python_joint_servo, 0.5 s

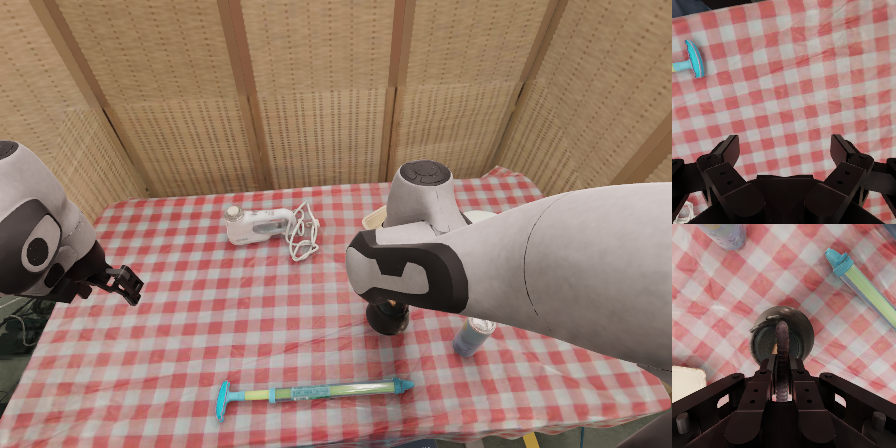R joints 14 -7 -1 -148 0 142 103, 428 -148 166, 2 1 -100, -72 70 -1, 10. L joints -8 -27 27 -152 17 127 148, 366 378 241, 0 2 -100, 13 99 2, 85. Camera 39 -28 834, 65 0 -76, 1 -100 0
right.servo_j([0.253, -0.120, -0.018, -2.589, -0.003, 2.484, 1.796])
right.gripper.move(0.010)
left.servo_j([-0.137, -0.477, 0.464, -2.654, 0.288, 2.209, 2.592])
left.gripper.move(0.085)

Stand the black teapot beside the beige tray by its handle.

right.servo_j([0.250, -0.157, -0.021, -2.547, -0.007, 2.392, 1.794])
right.gripper.move(0.000)
left.servo_j([-0.140, -0.509, 0.487, -2.640, 0.276, 2.162, 2.587])
